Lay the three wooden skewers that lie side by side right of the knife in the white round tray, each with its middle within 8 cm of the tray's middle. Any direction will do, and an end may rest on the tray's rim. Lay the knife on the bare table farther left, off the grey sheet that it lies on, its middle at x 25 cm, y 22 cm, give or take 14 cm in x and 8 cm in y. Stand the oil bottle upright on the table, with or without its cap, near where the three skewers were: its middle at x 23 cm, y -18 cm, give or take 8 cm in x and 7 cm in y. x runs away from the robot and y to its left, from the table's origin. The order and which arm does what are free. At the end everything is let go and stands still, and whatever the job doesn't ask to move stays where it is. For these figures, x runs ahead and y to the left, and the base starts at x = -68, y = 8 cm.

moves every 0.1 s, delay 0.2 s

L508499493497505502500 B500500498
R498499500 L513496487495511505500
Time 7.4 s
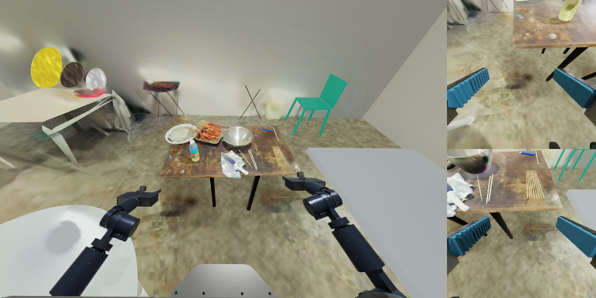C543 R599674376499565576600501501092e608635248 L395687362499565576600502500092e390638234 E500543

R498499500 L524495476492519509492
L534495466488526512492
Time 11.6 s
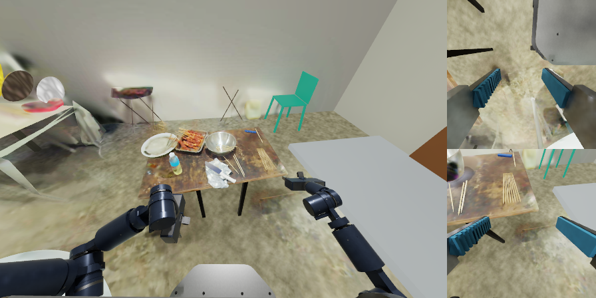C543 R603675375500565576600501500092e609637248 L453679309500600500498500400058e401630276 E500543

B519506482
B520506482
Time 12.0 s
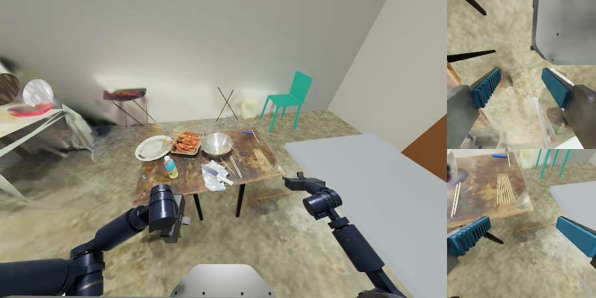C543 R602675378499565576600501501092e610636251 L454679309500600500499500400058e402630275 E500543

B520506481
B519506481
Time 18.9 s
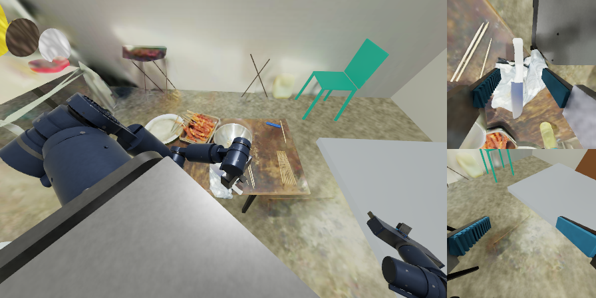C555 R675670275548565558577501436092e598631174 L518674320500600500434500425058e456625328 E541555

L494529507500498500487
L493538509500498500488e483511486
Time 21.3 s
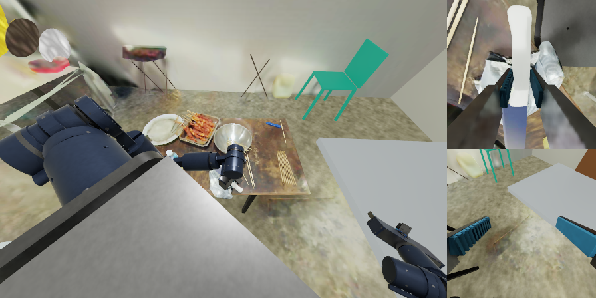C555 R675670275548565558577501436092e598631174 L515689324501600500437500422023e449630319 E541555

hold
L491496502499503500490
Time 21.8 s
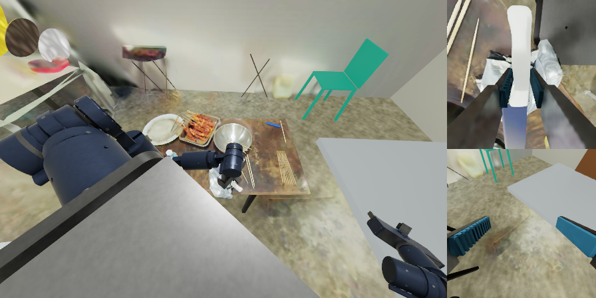C555 R675670275548565558577501436092e598631173 L512686325502600499433500425023e445631321 E541555

L441498514496516498490
L437501515496518497490
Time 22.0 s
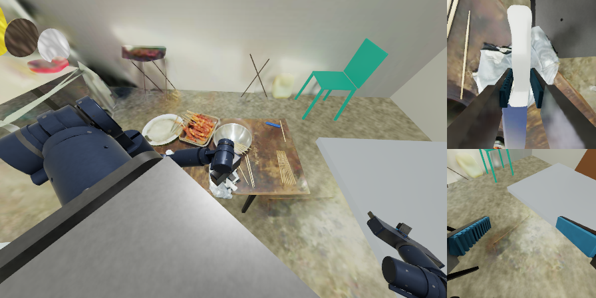C555 R675670275548565558577501436092e598631174 L502685328503600495426500433023e435631324 E541555

L435503515495517498490
L435504516496515498490
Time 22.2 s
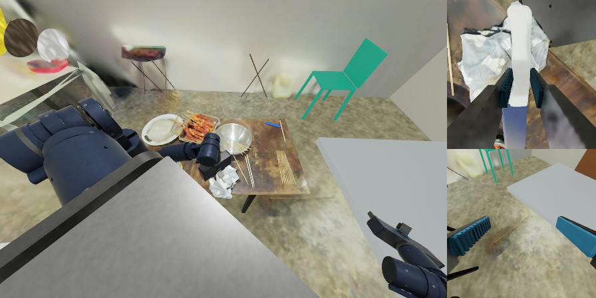C555 R675670275548565558577501436092e598631174 L489685331505600492417500444023e421629328 E541555

L445512513496514498490
L453521510496513498490
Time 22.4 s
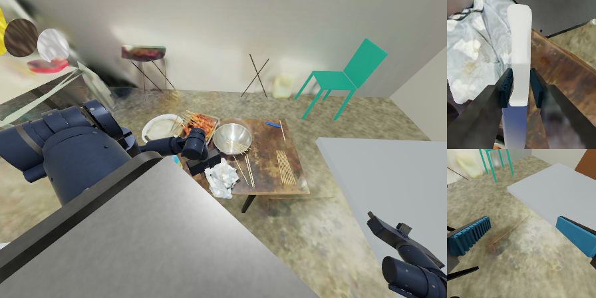C555 R675670275548565558577501436092e598631174 L476686334506599488411500455023e406624331 E541555

L474528506498506499490
L491532501
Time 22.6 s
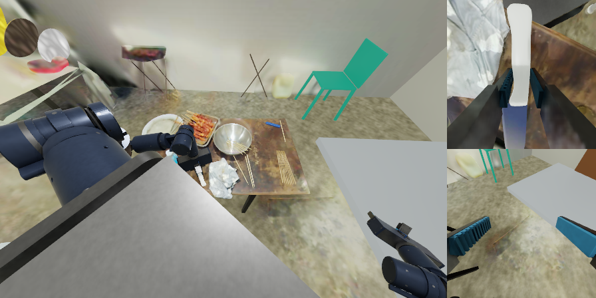C555 R675670275548565558577501436092e598631174 L466690336507598484406501465023e396620332 E541555

L500523500
L500515500
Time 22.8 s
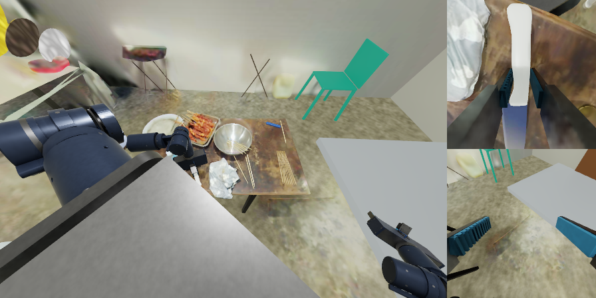C555 R675670275548565558577501436092e598631174 L464696337506598484406500465023e393618331 E541555

L500508500500500500517
L500503500500500500517
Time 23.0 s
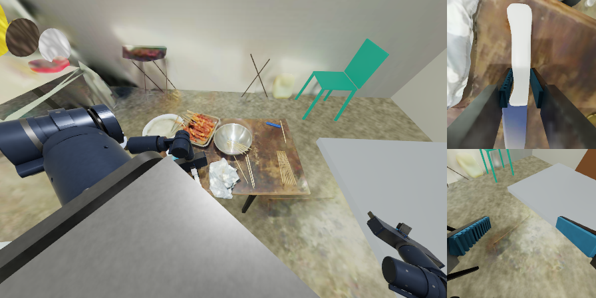C555 R675670275548565558577501436092e598631174 L464700337506598484406500465023e393619330 E541555

L500500500500500500506
hold
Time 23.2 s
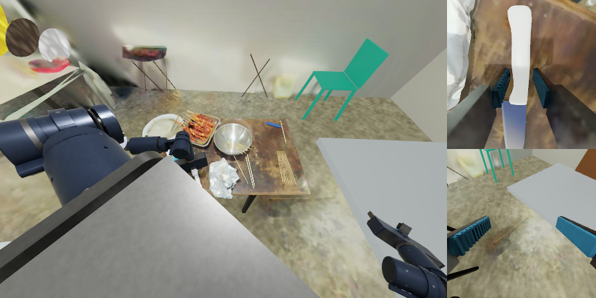C555 R675670275548565558577501436092e598631174 L464700337506598484406500465039e393619330 E541555

hold
hold
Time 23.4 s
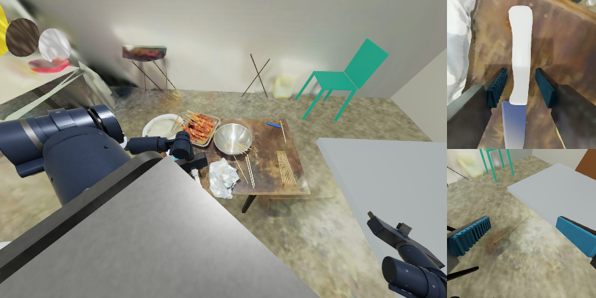C555 R675670275548565558577501436092e598631174 L464700337506598484406500465039e393619330 E541555

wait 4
L500490500
L500480500
L508470501500495501500
L516463503500490501500
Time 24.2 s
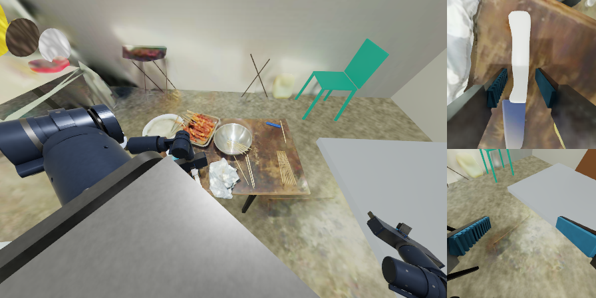C555 R675670275548565558577501436092e598631174 L464696337506598483406500465039e393619331 E541555

L525473505500475501500
L531485505499461503500
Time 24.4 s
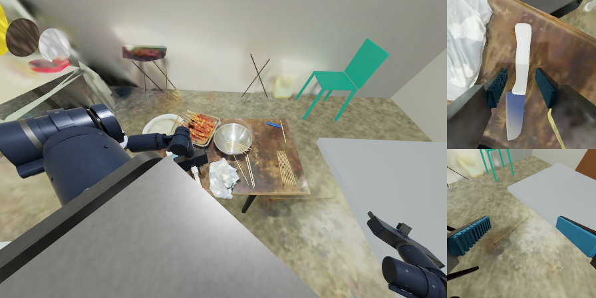C555 R675670275548565558577501436092e598631174 L467688338506599484410499457039e396620331 E541555

L537492505499457503500
L540495507499457503500
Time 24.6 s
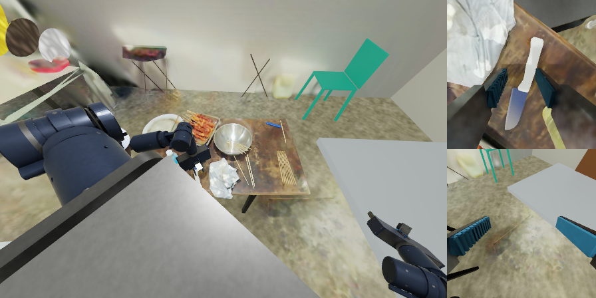C555 R675670275548565558577501436092e598631174 L473685338508599485426496433039e403624329 E541555

L541497506499457503500
L542497507499457503500
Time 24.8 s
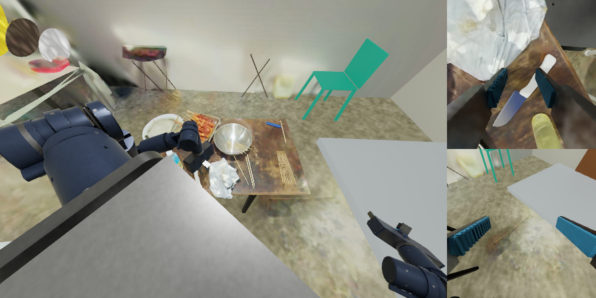C555 R675670275548565558577501436092e598631174 L481684340510599488453494412039e413629325 E541555

L542497507499457503500
L541498507499457503500
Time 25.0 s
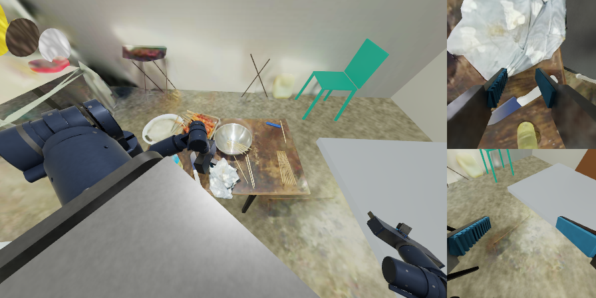C555 R675670275548565558577501436092e598631174 L488684341511599490477493403039e421631322 E541555

L541499506499457503506
L541499506499457503506
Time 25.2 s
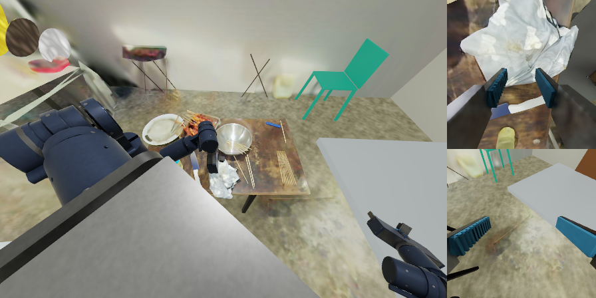C555 R675670275548565558577501436092e598631174 L498683343511599494518492402039e436633316 E541555

L541499506500457503512
L542500506500457503510
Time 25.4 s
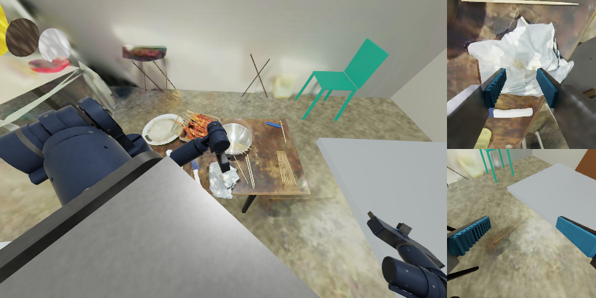C555 R675670275548565558577501436092e598631174 L507684344509599496550492414045e447632312 E541555

L541501506499457503511e546483493
L541500506499457503509e543480500
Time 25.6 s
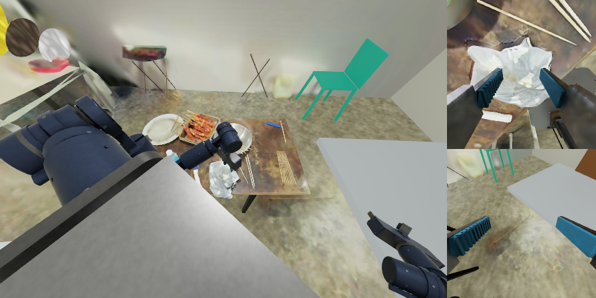C555 R675670275548565558577501436092e598631174 L515684346507600499576494435055e457629309 E541555

L540502507499457503511
L539504507499458503509
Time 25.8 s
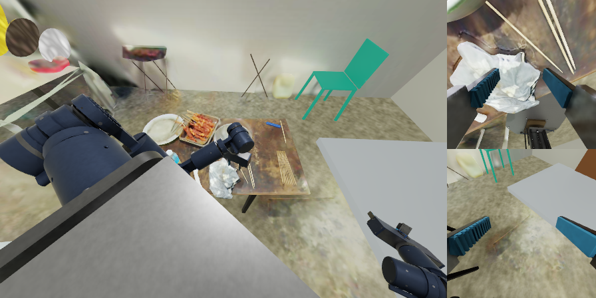C555 R675670275548565558577501436092e598631174 L524684347505600500593496465063e466625308 E541555

L532510505499465502508
L526515504500471502506e518483516
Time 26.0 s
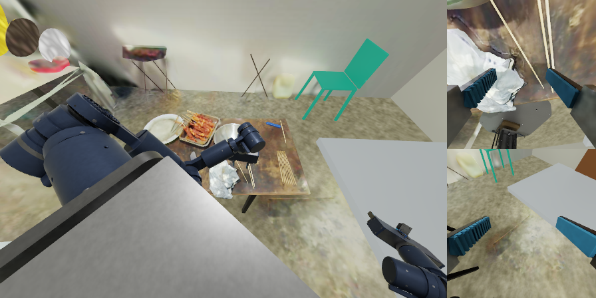C555 R675670275548565558577501436092e598631173 L531686348502600500600498498072e475620308 E541555

L516524503500485501500e505491520
L509529504
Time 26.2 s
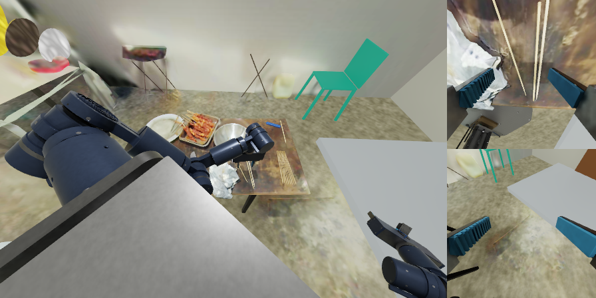C555 R675670275548565558577501436092e598631173 L536688349501600500599499515077e479616310 E541555

L503524501
L501514501
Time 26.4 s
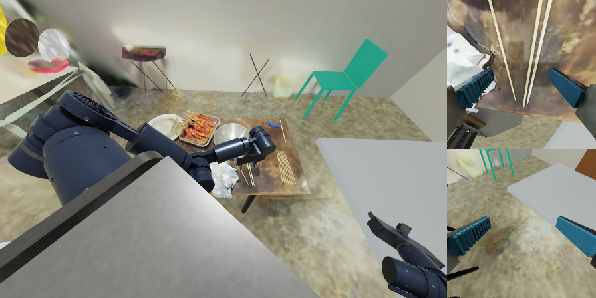C555 R675670275548565558577501436092e598631173 L539696349500600500597500522078e480615314 E541555

L500507501
Le498500507
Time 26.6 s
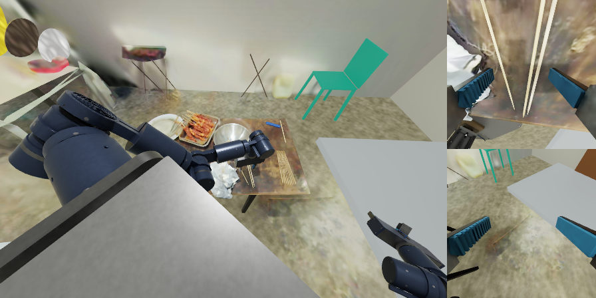C555 R675670275548565558577501436092e598631174 L539699349500600500597500522078e480615315 E541555

Le498501506
hold
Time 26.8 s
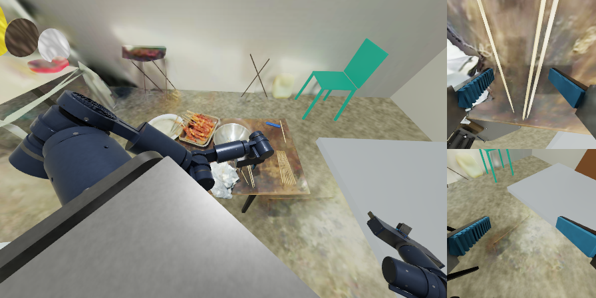C555 R675670275548565558577501436092e598631174 L539699349500600500597500522078e479615315 E541556

hold
hold
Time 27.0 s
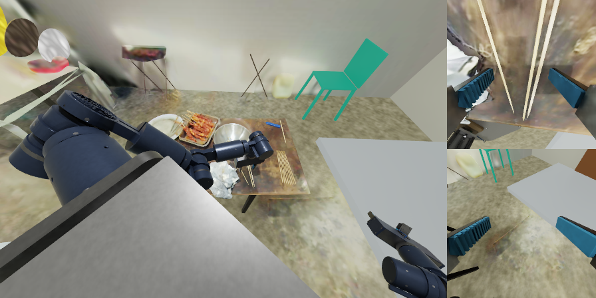C555 R675670275548565558577501436092e598631174 L539699350500600500597500522078e479615316 E541556

L499503499500499501500
L498506498
L499506499
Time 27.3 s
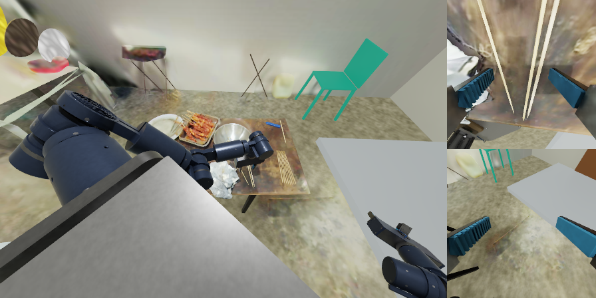C555 R675670275548565558577501436092e598631174 L539700349500600500597500523078e479615316 E541556

L500505499
L501502500e497501506
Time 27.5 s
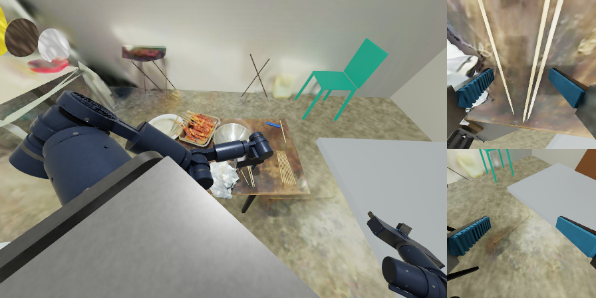C555 R675670275548565558577501436092e598631174 L539701349500600500597500523078e479615316 E541556

Le496501506
hold
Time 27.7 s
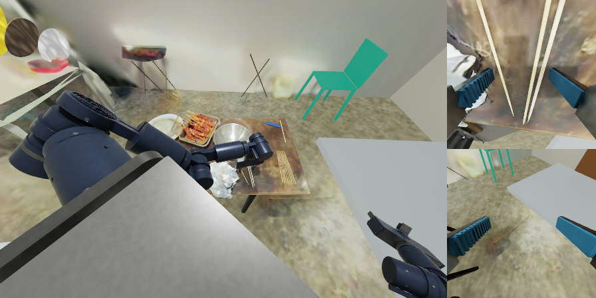C555 R675670275548565558577501436092e598631174 L539702349499600500597501524078e479615317 E541556

hold
hold
